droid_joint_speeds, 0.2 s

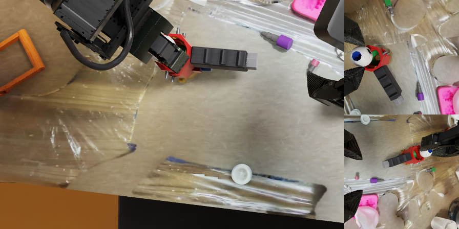R joints -34 -89 72 -134 -46 24 12, 283 -211 174, 24 52 -82, 91 -42 0, 55. L joints -72 21 -99 -94 143 47 71, 303 7 134, -1 2 -100, -59 -81 -1, 39. Camera 146 -210 901, 8 25 -96, 2 -97 -25

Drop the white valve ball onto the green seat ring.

[0.00, 0.00, 0.00, 0.00, 0.00, 0.00, 0.00, 0.42, 0.03, -0.07, 0.00, 0.09, 0.00, -0.06, 0.00, 1.00]
